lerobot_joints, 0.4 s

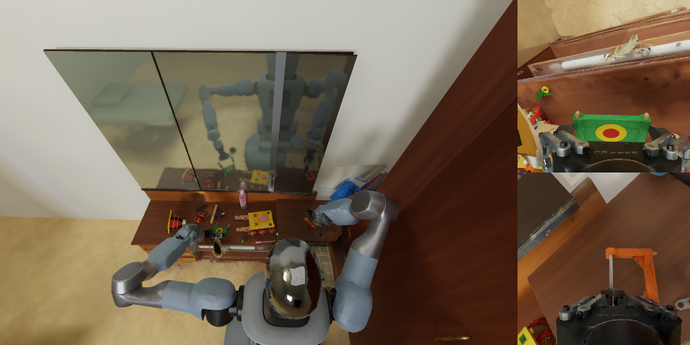R joints 71 72 -142 107 -154 7 5, 544 -218 167, 46 7 -88, -56 -75 -35, 4. L joints 5 -7 58 -96 91 -24 -11, 454 360 73, 45 -38 -81, 30 92 -26, 100. Camera -124 76 1340, 66 2 -75, 3 -100 0
{"right_j1.pos": 70.8, "right_j2.pos": 72.5, "right_j3.pos": -142.1, "right_j4.pos": 107.2, "right_j5.pos": -154.2, "right_j6.pos": 7.4, "right_j7.pos": 4.9, "right_grip.pos": 4, "left_j1.pos": 4.8, "left_j2.pos": -7.2, "left_j3.pos": 57.7, "left_j4.pos": -96.5, "left_j5.pos": 91.4, "left_j6.pos": -24.4, "left_j7.pos": -10.8, "left_grip.pos": 96}

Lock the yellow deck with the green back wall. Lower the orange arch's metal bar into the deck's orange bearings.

{"right_j1.pos": 73.9, "right_j2.pos": 64.9, "right_j3.pos": -137.8, "right_j4.pos": 110.0, "right_j5.pos": -145.8, "right_j6.pos": -2.0, "right_j7.pos": -4.5, "right_grip.pos": 0, "left_j1.pos": 3.2, "left_j2.pos": -8.5, "left_j3.pos": 54.9, "left_j4.pos": -99.7, "left_j5.pos": 69.2, "left_j6.pos": -29.7, "left_j7.pos": -0.9, "left_grip.pos": 57}
